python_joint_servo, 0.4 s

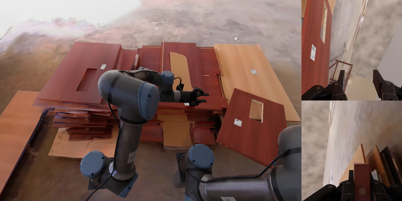R joints -194 -117 -127 -140 -135 -117, -67 -748 262, 53 -80 -28, -29 14 -95, 19. L joints -120 -122 -96 -158 -29 87, 364 -382 385, -3 -99 -13, 27 -13 95, 45. Camera -198 -14 1201, 57 -2 -82, -6 -100 -2
right.servo_j([-3.385, -2.038, -2.210, -2.437, -2.353, -2.048])
right.gripper.move(0.019)
left.servo_j([-2.095, -2.133, -1.682, -2.753, -0.514, 1.523])
left.gripper.move(0.045)

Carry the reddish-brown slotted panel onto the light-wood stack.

right.servo_j([-3.354, -2.025, -2.225, -2.414, -2.321, -2.032])
right.gripper.move(0.000)
left.servo_j([-2.075, -2.097, -1.692, -2.808, -0.496, 1.538])
left.gripper.move(0.044)
